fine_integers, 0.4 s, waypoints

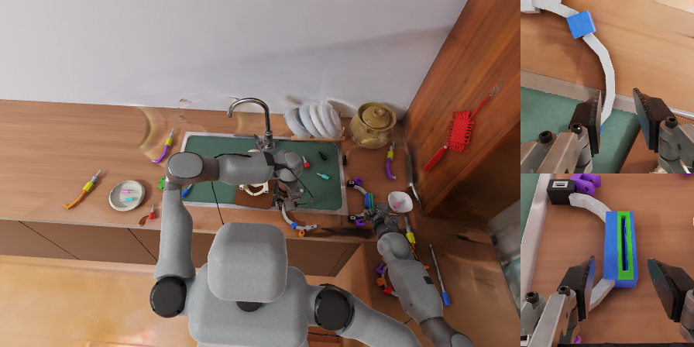R 468 -479 44, 79 -6 -61, -5 -100 2, 48. L 423 -100 73, 0 -1 -100, -32 95 -1, 27. Camera -163 -35 1227, 55 3 -84, 6 -100 0
46812,-47891,4449,27836,-634,13635,4773,42291,-10001,7311,5095,-30936,135,2661

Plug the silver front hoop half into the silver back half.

46832,-47879,4472,27832,-618,13630,4762,42724,-10467,6189,4899,-31040,-103,2558
